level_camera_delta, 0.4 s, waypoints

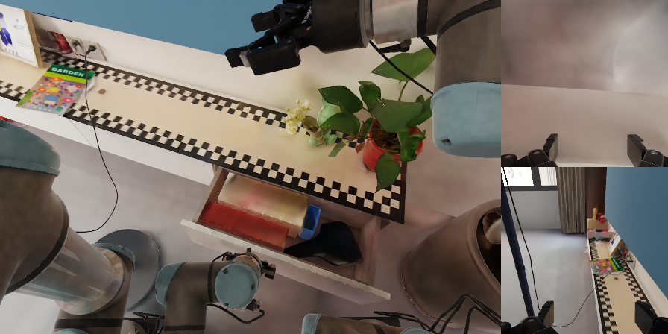R -11 223 348, -84 44 33, 37 1 93, 87. L 9 794 159, 10 94 33, -96 0 27, 76. Camera 1018, 1 85 52, 100 -1 0

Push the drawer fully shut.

R500500500500500500501 L502530509507508498501
